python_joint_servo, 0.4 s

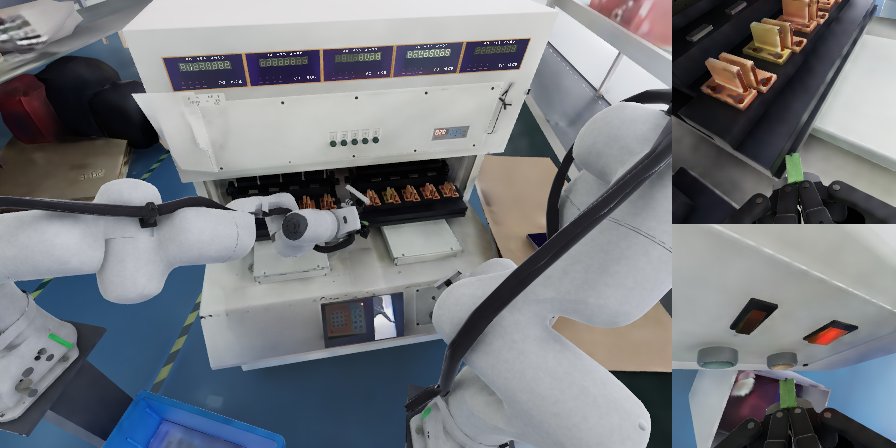R joints -42 45 21 -144 -156 135 85, 381 -590 -136, 45 -32 -83, 53 -65 54, 0. L joints 101 -81 -140 -70 -14 189 -39, 555 -219 12, 69 -45 -57, -54 -84 1, 0. Camera -229 -271 772, 71 13 -70, 18 -98 0
right.servo_j([-0.733, 0.792, 0.358, -2.513, -2.728, 2.361, 1.487])
right.gripper.move(0.000)
left.servo_j([1.759, -1.419, -2.439, -1.225, -0.243, 3.295, -0.683])
left.gripper.move(0.000)

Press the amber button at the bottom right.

right.servo_j([-0.738, 0.826, 0.372, -2.480, -2.703, 2.359, 1.455])
left.servo_j([1.767, -1.427, -2.433, -1.223, -0.243, 3.289, -0.683])
